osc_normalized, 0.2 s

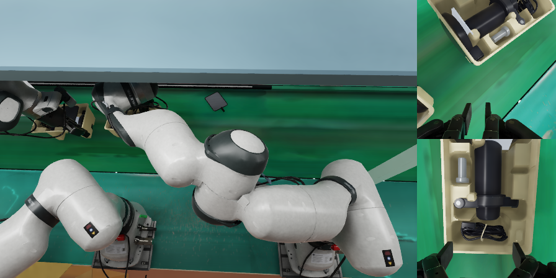R 404 282 135, 0 1 -100, 100 -7 0, 82. L 310 530 145, 0 -35 -94, -64 -72 27, 23. Camera -106 -1 931, 46 4 -89, 4 -100 -3

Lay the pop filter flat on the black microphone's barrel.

[-0.019, -0.044, 0.047, 0.004, 0.002, 0.003, -0.83, 0.041, -0.064, 0.001, 0.011, -0.022, -0.035, -0.42]
